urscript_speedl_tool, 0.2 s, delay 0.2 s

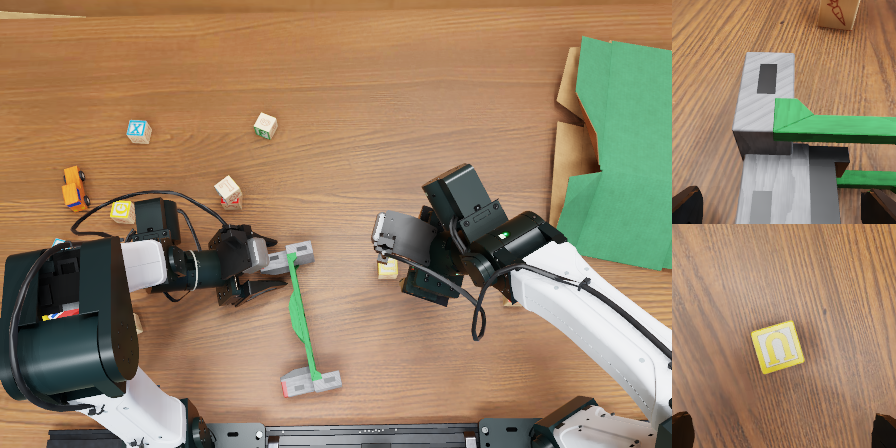R 100 778 217, -36 91 19, 27 -10 96, 71. L -110 852 229, 85 49 21, 24 1 -97, 64. Camera 882, -1 94 33, 100 1 0

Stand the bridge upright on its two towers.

speedl(in_tool([-0.094, 0.035, -0.064, -0.30, 0.10, 0.62]), a=5) # right
rq_move(80) # right
speedl(in_tool([0.000, 0.000, 0.000, 0.00, 0.00, 0.00]), a=5) # left
rq_move(90) # left
